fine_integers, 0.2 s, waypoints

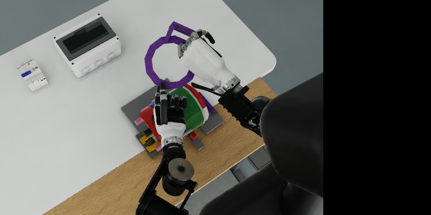R 458 -118 367, 62 -21 -76, 55 81 22, 9, tips -108 120 150, -122 157 165, -106 114 121, -122 112 104, -143 110 95. L 425 3 315, 82 -11 57, 54 -18 -82, 19, tips 48 116 186, 51 172 197, 52 125 145, 71 130 131, 93 133 126. Camera 27 244 1173, 36 -22 -91, -52 -85 0
45797,-11811,36667,8058,22913,50,873,-10838,12006,14970,-12189,15651,16531,-10630,11398,12107,-12195,11212,10406,-14329,10998,9525,42456,254,31519,-7737,7897,-16503,1906,4832,11609,18626,5140,17169,19695,5238,12481,14473,7058,12958,13116,9267,13313,12570

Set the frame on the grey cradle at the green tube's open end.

45773,-11957,36701,7806,22637,-313,0,-10858,11966,14982,-12203,15693,16535,-10630,11398,12106,-12195,11212,10406,-14329,10998,9525,41934,876,31170,-7742,7887,-16498,2478,4833,11646,18622,5141,17110,19688,5237,12481,14473,7058,12958,13116,9267,13313,12570
